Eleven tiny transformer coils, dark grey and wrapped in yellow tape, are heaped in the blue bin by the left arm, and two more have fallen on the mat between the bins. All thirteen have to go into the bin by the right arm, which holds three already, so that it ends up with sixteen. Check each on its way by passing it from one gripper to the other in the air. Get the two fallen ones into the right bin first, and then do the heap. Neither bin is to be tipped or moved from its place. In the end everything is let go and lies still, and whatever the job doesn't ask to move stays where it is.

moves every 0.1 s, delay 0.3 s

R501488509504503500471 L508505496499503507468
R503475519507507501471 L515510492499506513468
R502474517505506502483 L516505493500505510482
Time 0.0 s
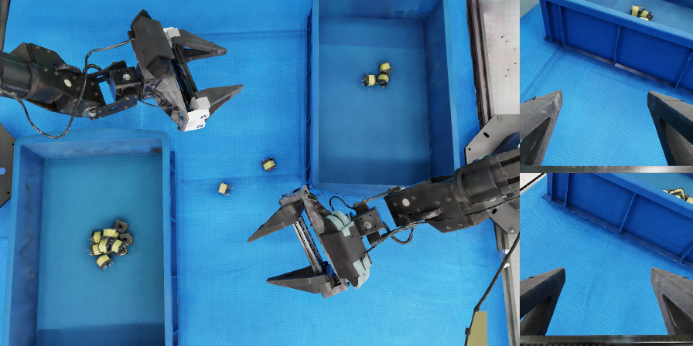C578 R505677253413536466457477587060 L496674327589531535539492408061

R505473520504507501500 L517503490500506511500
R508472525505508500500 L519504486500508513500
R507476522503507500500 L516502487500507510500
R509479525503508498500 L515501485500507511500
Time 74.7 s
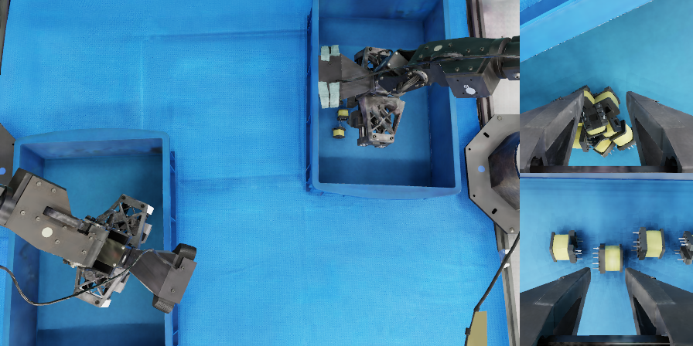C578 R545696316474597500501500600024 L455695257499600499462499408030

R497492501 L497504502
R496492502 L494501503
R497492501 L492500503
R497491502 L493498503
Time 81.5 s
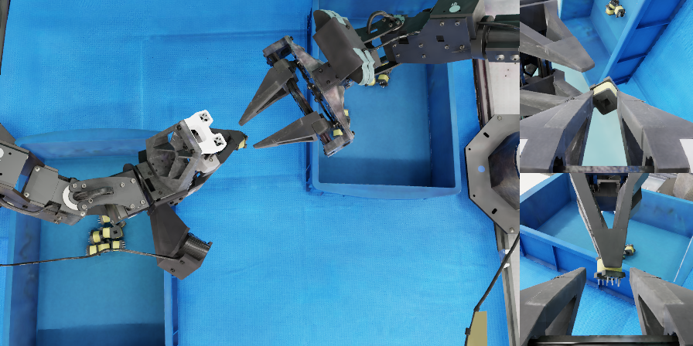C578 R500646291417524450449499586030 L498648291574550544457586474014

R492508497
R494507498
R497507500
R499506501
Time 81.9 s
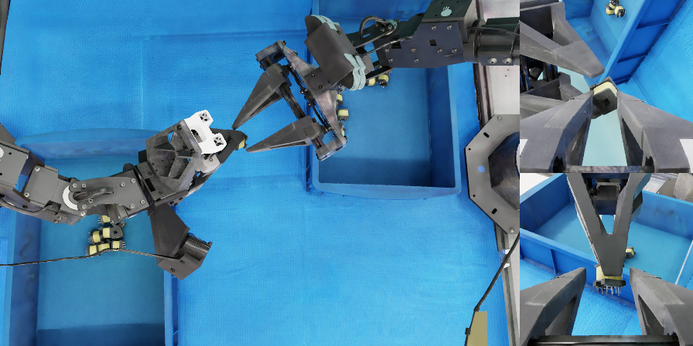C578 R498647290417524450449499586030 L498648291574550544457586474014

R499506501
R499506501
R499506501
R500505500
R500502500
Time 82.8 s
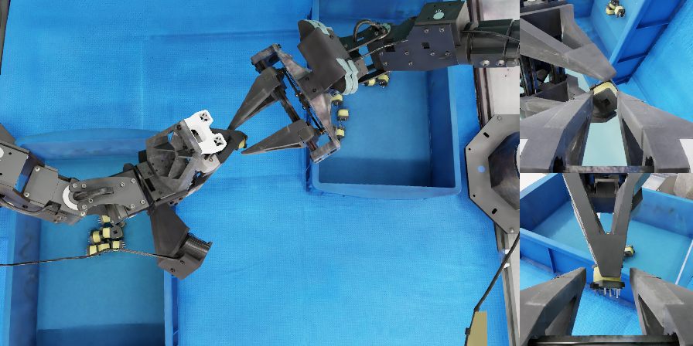C578 R497648290417525451449499586030 L498648291574550544457586474014

R500501499500499499469
R500501500500500499469
R500499501499500500483
R500500500500500500487
R500500500500500500487
R500500500499500500487
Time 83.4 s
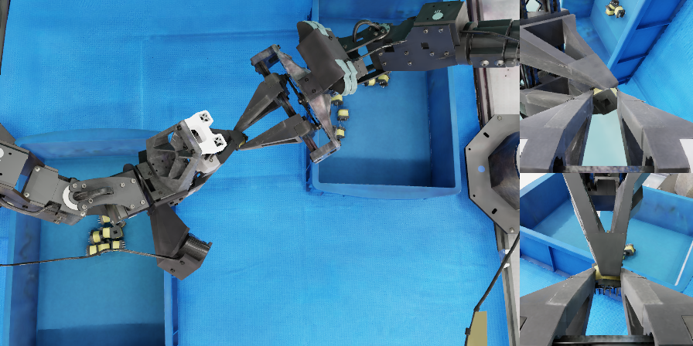C578 R497649290417525451449499586014 L498648291575550544457586474014

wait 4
L500500500500500501517
L500501500500500501517
L501500500501500500513
hold
hold
hold
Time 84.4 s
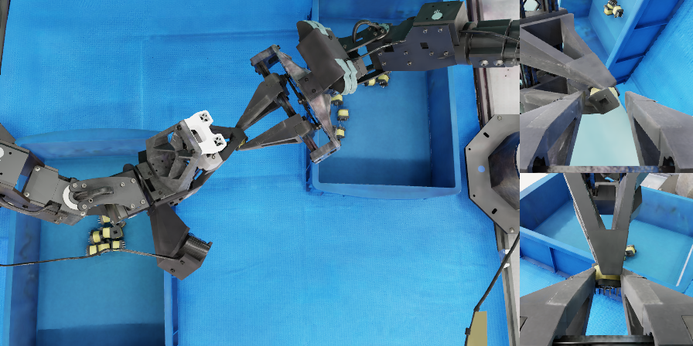C578 R497649290417525450448499586014 L498649291574551544456586475029

hold
L488501493496498503500
L477502486492495506500
R514499505502503493490 L471505482489493509500
R528497512504506487490 L470509481488492510500
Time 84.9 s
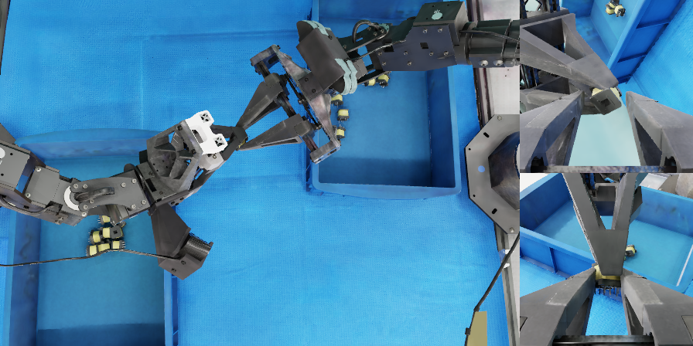C578 R497649290417525450449499586014 L498649291573552544456586473030

R525496511504505490490 L481505487492495506500
R527504513506506489490 L483505488491495506500
R532515514505507486490 L481508487490494508500
R526513511505506489490 L485505488492496506500
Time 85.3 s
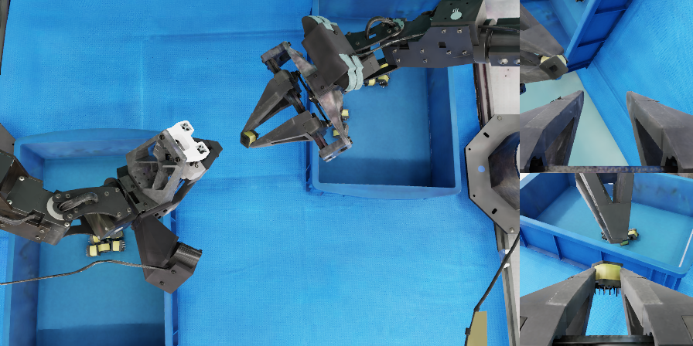C578 R502647292418534454453503588014 L489653286562564544450576459030

R527517512505506488490 L484506487491496506500
R531522513505507485490 L482509486489494507500
R525517511505506488490 L485507488492496506500
R526520512505507488490 L485508487492496507500
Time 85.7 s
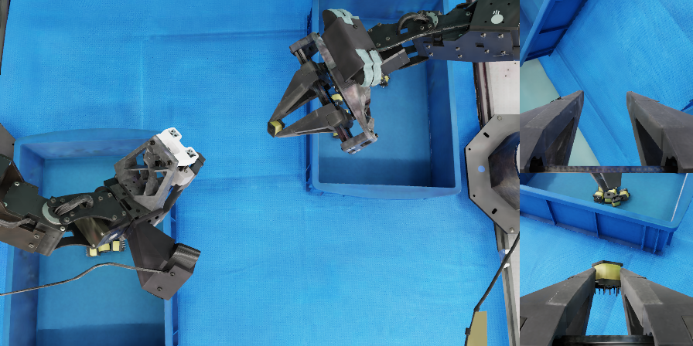C578 R511651295421548462460506591014 L483656283553574541448567447030

R530525512506507485490 L482511486490495508500
R524520510505506488490 L486509488492496506500
R524522511505506488490 L485510487491496507500
R528527512505507485490 L483513486490495508500
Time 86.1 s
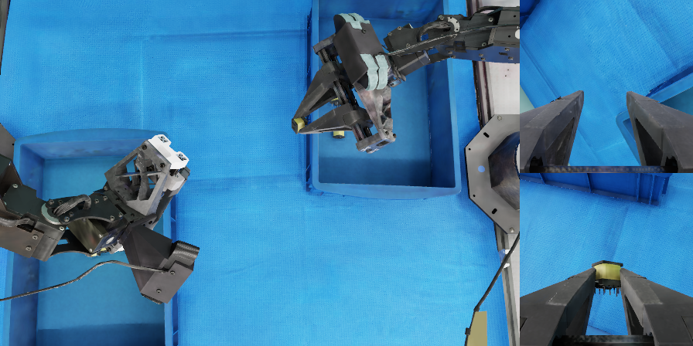C578 R521659299428563472470508595014 L477661279542584536447554435030

R523522510505505488490 L486511489492496507500
R523524510506505487490 L485513489492496508500
R527528510506506485490 L483517488490494509500
R522524508505505488490 L486514491492496507500
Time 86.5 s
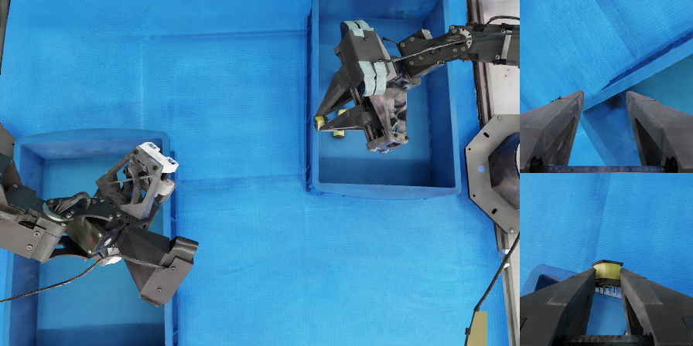C578 R528665302436574479477508597014 L472664276533589530448544426030

R522525506505504488490 L484517492492495508500
R524530507505505485490 L481521491491494510500
R520525506505504488490 L483518493493495509500
R519529506505504487490 L482519493492495510500
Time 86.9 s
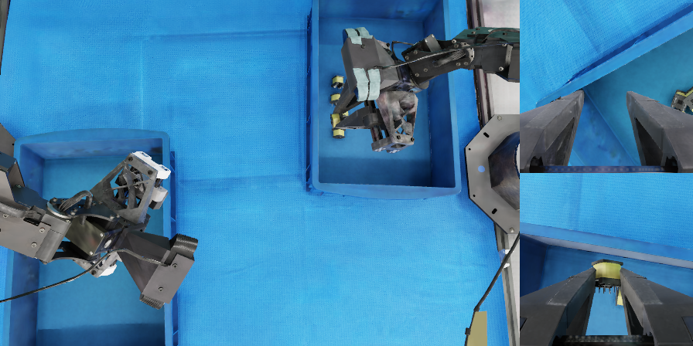C578 R535672305446583487487507599014 L468667271525594522451532419030

R522534507505505485490 L479522492490494511500
R518529505504504487490 L483519495492495509500
R514530504504502490490 L484519495493495508500
R513533503504502491490 L484519493492495508500
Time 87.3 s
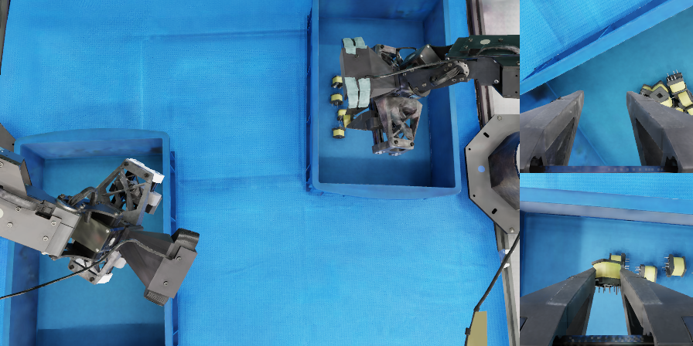C578 R542682308461592495497504600014 L463673268512599511456516412030

R513534502503502491490 L483519493492496508500
R510524501502501494490 L488513496495498506500
R506517501502499496490 L488515496497499504500
R504514500 L488517497498500503500
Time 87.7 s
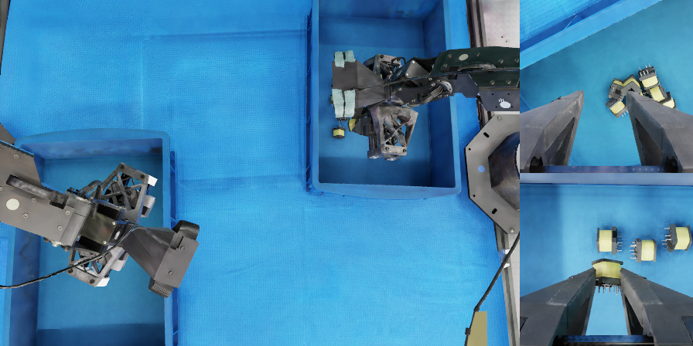C578 R545690309470595500501501600014 L459678266505600504460506408030

R504513499 L488518496498500503500
R504511499 L488516496499500503500
R504510499 L488514496
R504509499 L489513496
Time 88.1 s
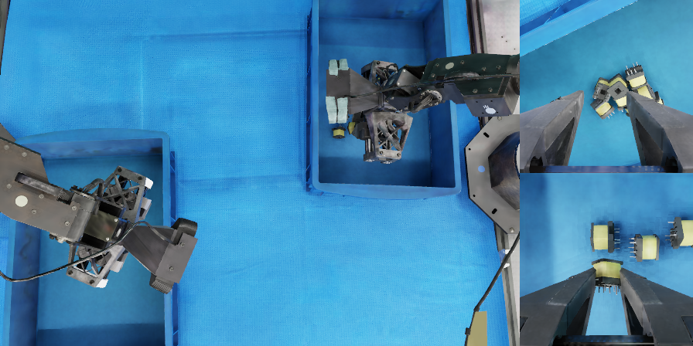C578 R546694309472596501502500600014 L457682265503600501462502407030

R504509499 L490512496499501502500
R504509499 L490512496
R504509499 L490512496
R504507499 L491509497
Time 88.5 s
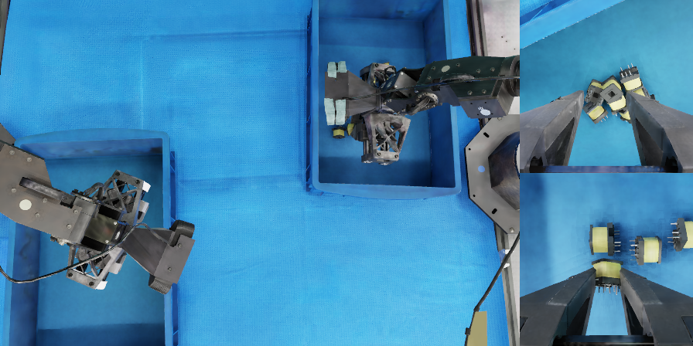C578 R546696309472596501502500600014 L456685264502600500463501407030

R505506499 L492507498
R504504499 L492505499
R504504499 L493505499
R504504499 L493505498
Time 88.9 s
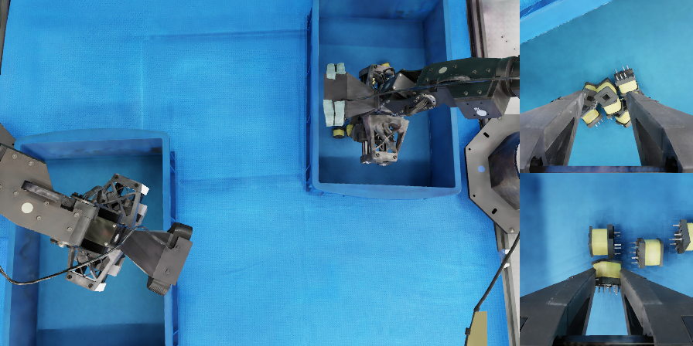C578 R546697309472596501502500600014 L455686263502600500463501407030

R504504499 L493505498
R503504499 L494504499
R502503499 L496502500
hold
hold
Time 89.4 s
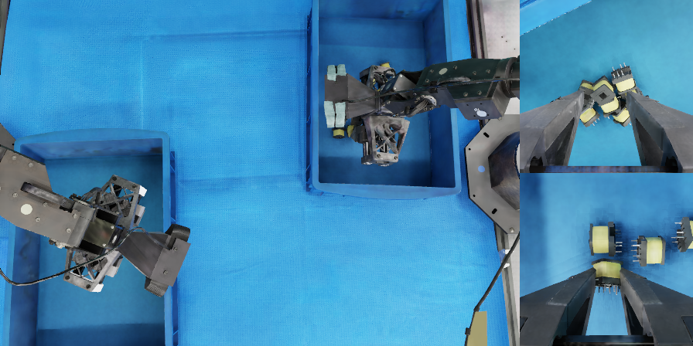C578 R547698309473596501502500600014 L453688263500600500463500407030

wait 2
R500499500500500501514 L501501497499495500500
R500499500500500501510 L501503495499490500500
R500499500500500500507 L501504494500490500500
L501505494500489500500
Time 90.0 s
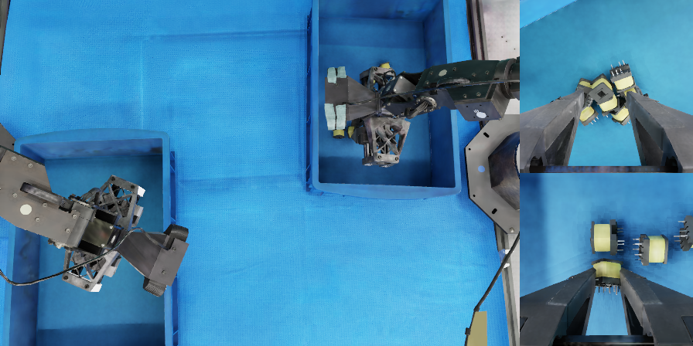C578 R547699309473596501501499600015 L453688263500600500464500407030

L501505494500488500500
L502504494500489500500
R499497501 L501505496500494500500
R499495500 L502506498
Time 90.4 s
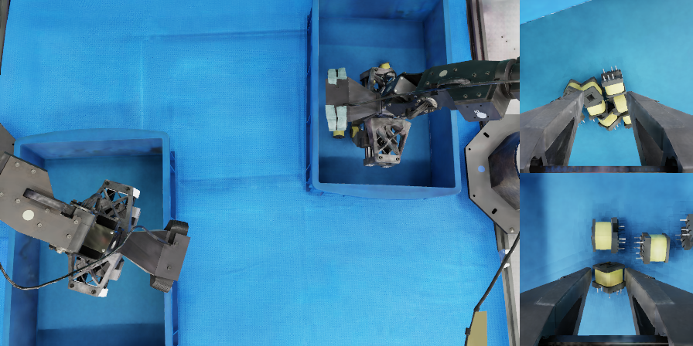C578 R547699309473596501500499600023 L453689261500600499478499402030

R499493501 L502507499
R498493501 L501507500
R497493501 L500508501
R496492502 L500509501
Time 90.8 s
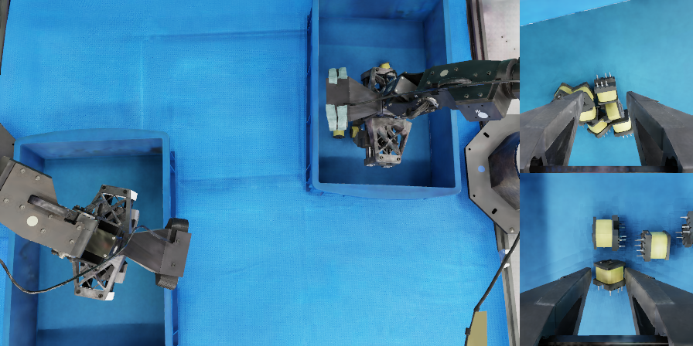C578 R548698309474597500500500600023 L453691260500600499483499402030

R496491502 L499510501
R495491502 L500508501
R495491502 L500508501
R495491502 L500508501
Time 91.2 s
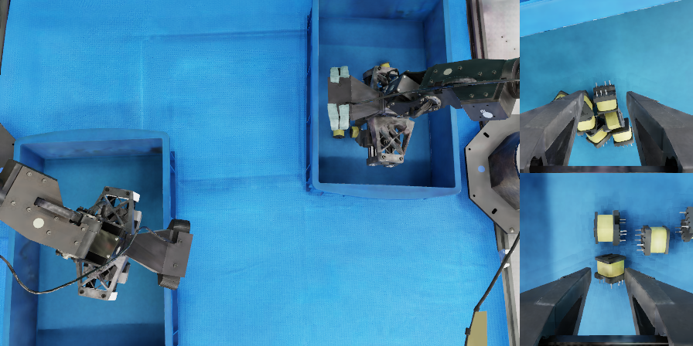C578 R548696309474597500500500600023 L454694260500600499483499402030

R496491502 L499509500
R495491502 L499508501
R495492502 L496505501
R495491502 L494503502
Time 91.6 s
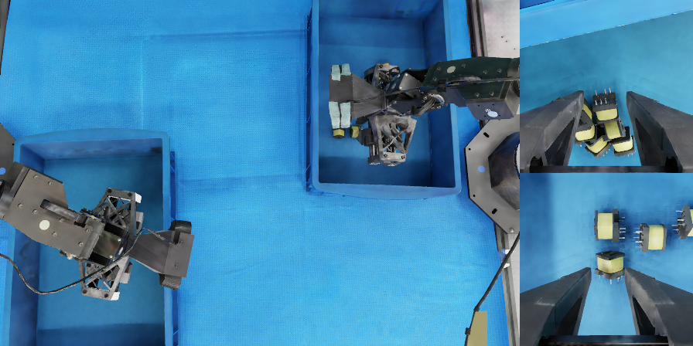C578 R548695308474597500500500600023 L454697260500600499483499401030

R495491502 L492501502
R495491502 L492499502
R495493502 L494498501
R495495502 L497497500
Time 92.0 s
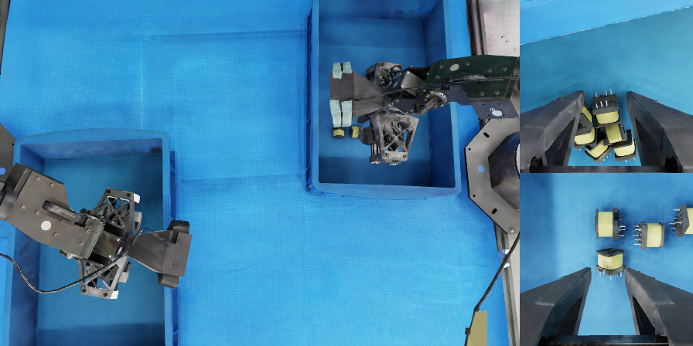C578 R548693309474597500500500600023 L452699260499600500483499401030

R496496502 L499497499
R495496502 L501497500
R495496502 L501497500
R495497502 L501497500
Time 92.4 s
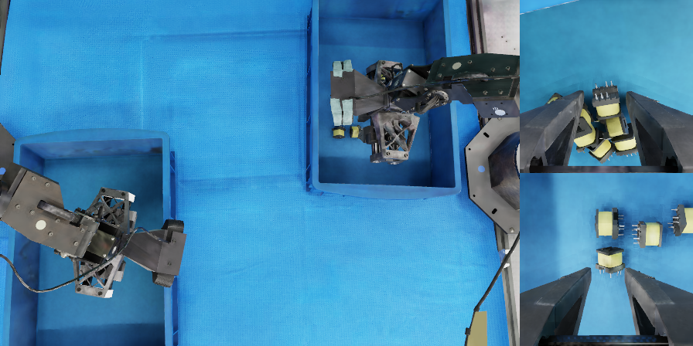C578 R548692309474597500500500600023 L450699260499600500483500401030

R497498501 L500498500
R498498501
hold
hold
hold
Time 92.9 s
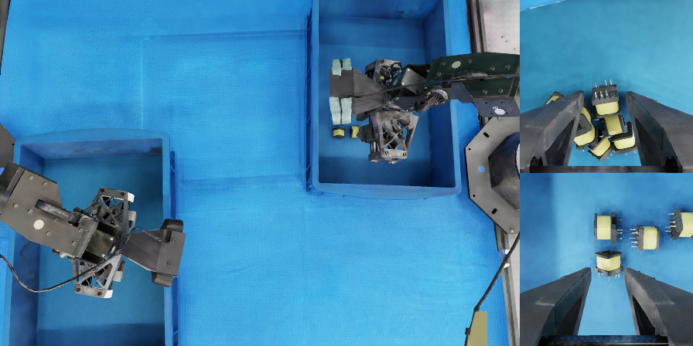C578 R547691309473596501500499600023 L450698260500600499483499401030

hold
L500499500500500500470
L500500500500500500470
L500500500500500500484
L500500500500500500486
L500500500500500500486
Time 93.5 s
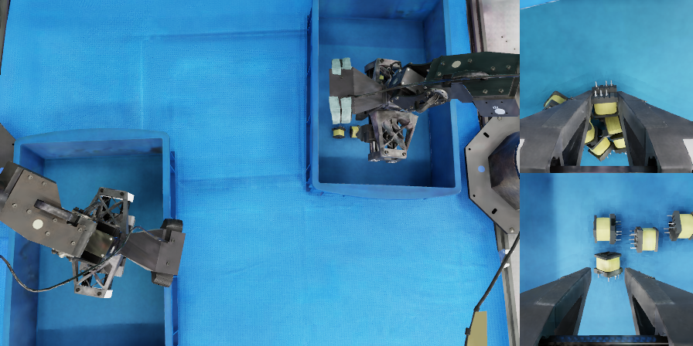C578 R547691309473596501500499600023 L450698260500600499483499401015

L500500500500500500486
R496488499499498505508 L502487502502501499490
R492475497498496509508 L504474503504503498490
R487471497496494513505 L511466506508508494490
R483473496495494515500 L517465506512511490490
R480476496495494517500 L522466508514513488490
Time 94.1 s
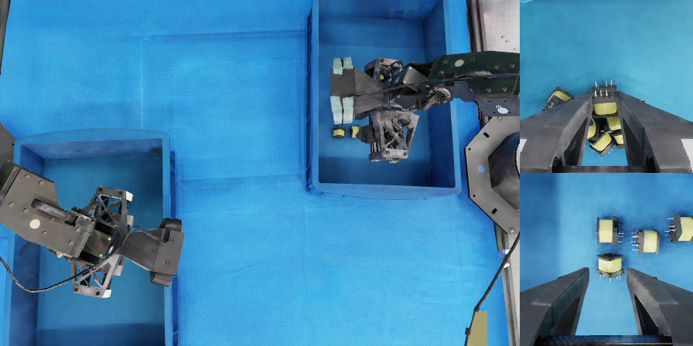C578 R546687308469595499497500600030 L450695261500600502482502402015

R478478494495494517500 L524467510515514489490
R476480495495495517500 L526469513515514489490
R474480495494495517500 L528470514515514488490
R474480495494495517500 L529471514515514488490
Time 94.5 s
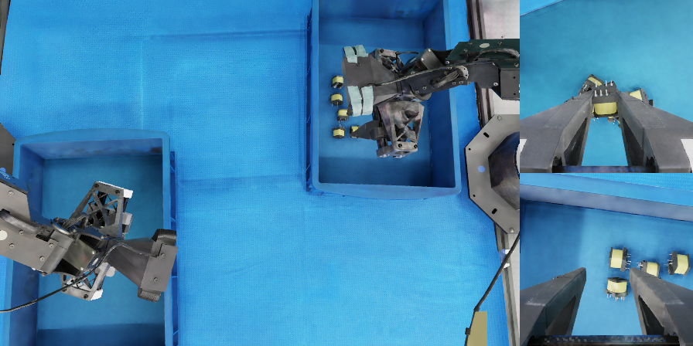C578 R540678306452587490486504599030 L455684264512598516469519407015

R474482494494495516500 L530472515515514488490
R473483494494495516500 L532473515515514488490
R473484494493494516500 L533473515515514488490
R474485494493494516500 L532474515515514488490
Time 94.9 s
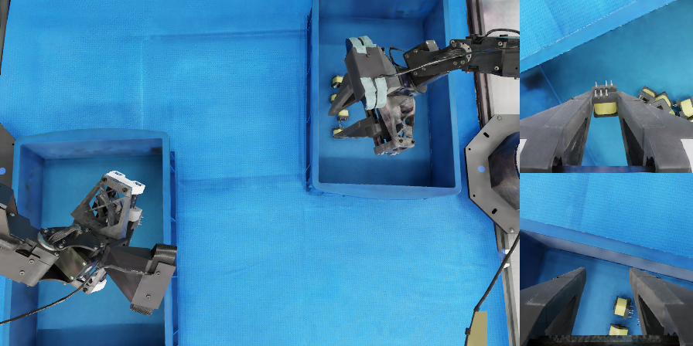C578 R530671303435573479474504596030 L464674271530590532458542420015

R474484494493495516500 L534473515515515488490
R474484493493494516500 L534474516515515488490
R473483493493494516500 L534475518515514488490
R474482494493494516500 L533476520516513488490
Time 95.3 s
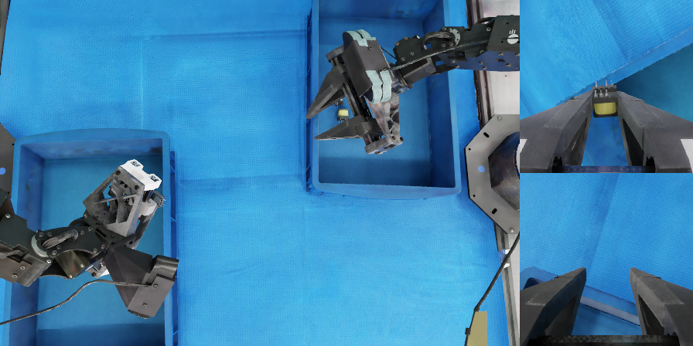C578 R522666300426560470465504594030 L472668275545580540452559435015

R474482494493493516500 L532478520516513488490
R475479494494492517500 L531479521516514489490
R477479495494493516500 L529481521515513490490
R485485497495496512500 L520486515510508493490
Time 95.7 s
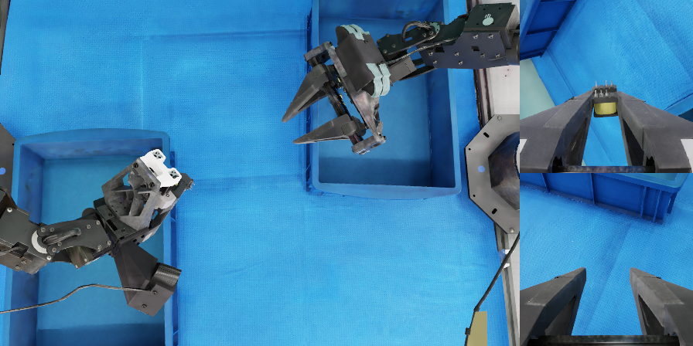C578 R513660297419543459455502589030 L483660281562565544452576456014

R485476497496498508500 L526481519506504495490
R481465496497498506500 L535473524504502497490
R486472496498499504500 L530476521503500497490
R494485495 L517488513
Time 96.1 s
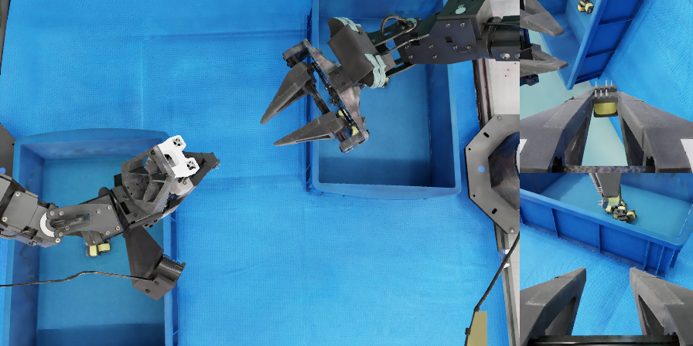C578 R507654295417529452450500586030 L491654286573553543454585473014

R499492496 L508496503
R499494498 L506498499
R499494498 L506497500
R500494497 L507497500
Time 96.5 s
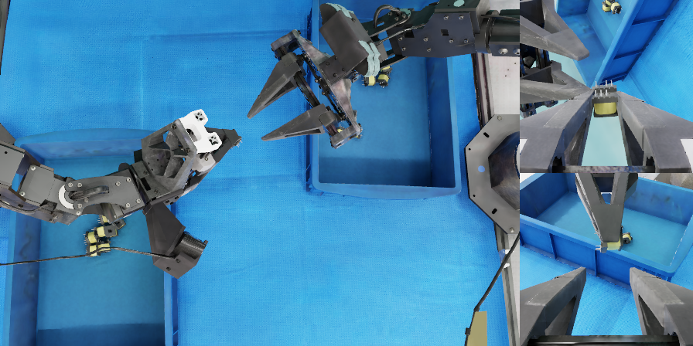C578 R503648295417526451449499586030 L497649291574551544456586474014

R500496497 L505498501
R500497499 L502499500
hold
hold
